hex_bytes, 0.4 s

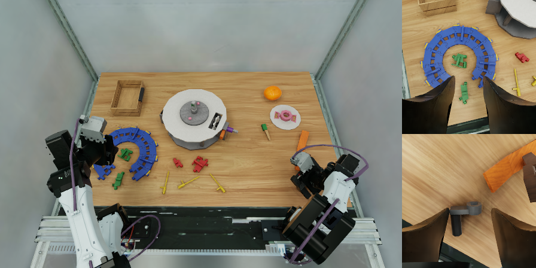R 385 909 305, -25 85 45, 72 -14 68, 67. L -325 725 372, 20 54 81, 97 1 -25, 43. Camera 941, -2 86 50, 100 2 0

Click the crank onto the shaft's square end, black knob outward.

8097FF7F98008008003B68008008008008008007F3
